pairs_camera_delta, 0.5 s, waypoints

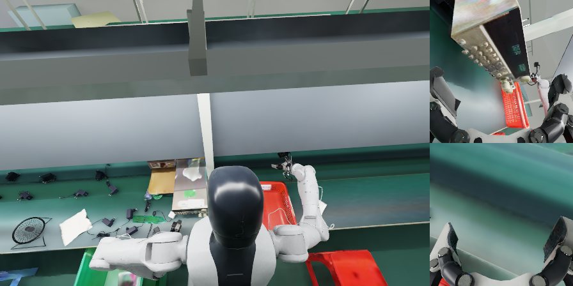R 474 143 1272, -34 -19 92, 90 -34 26, 120. L -220 482 1051, 30 -77 56, 28 -49 -83, 120. Camera 1258, -3 -62 -79

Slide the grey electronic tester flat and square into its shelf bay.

L: position x=+94 y=-6 z=+6 rotation rx=-7.3 ry=+4.7 rz=-23.5
